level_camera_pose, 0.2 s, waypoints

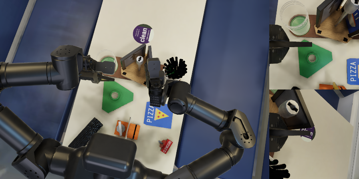R 74 1066 316, -6 71 70, 100 0 8, 14. L -174 1039 244, 8 99 7, -14 8 -99, 14. Camera 1259, -1 98 17, 100 1 0
R518767329494571570600500508014 L456760311508599507486508401014

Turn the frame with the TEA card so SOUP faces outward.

R518765329494571570600500509000 L456760311508599507486508401000
